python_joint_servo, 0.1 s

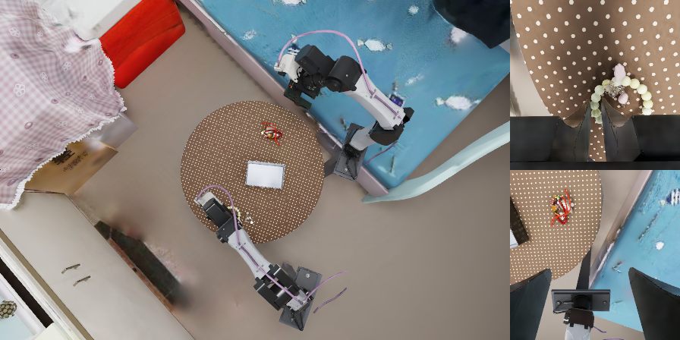R joints -11 85 110 -86 -6 -10, 279 -354 307, 48 2 -88, 1 -100 -1, 87. L joints -26 116 80 -34 -3 -2, 382 134 24, 34 -11 -94, -40 -92 -3, 11. Camera 272 69 1405, 5 -11 -99, -93 -36 -1
right.servo_j([-0.194, 1.491, 1.921, -1.505, -0.106, -0.172])
right.gripper.move(0.087)
left.servo_j([-0.454, 2.017, 1.402, -0.600, -0.051, -0.027])
left.gripper.move(0.011)

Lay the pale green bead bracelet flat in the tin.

left.servo_j([-0.445, 1.974, 1.430, -0.618, -0.035, -0.014])
left.gripper.move(0.000)
